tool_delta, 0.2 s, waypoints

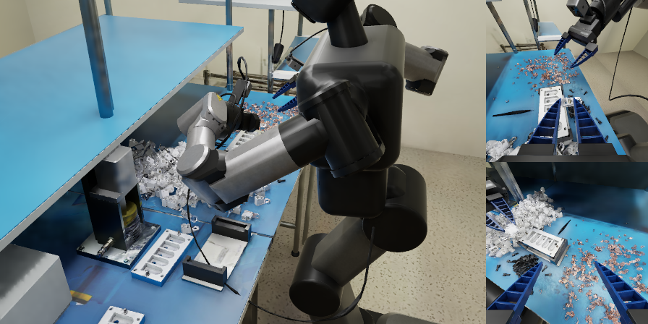R 122 621 1353, -80 59 -10, -11 2 99, 102. L 33 604 1187, 49 44 75, 85 -7 -52, 24. Camera 755, 0 54 84, 100 0 0

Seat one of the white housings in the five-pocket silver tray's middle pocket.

L492491518499491508493
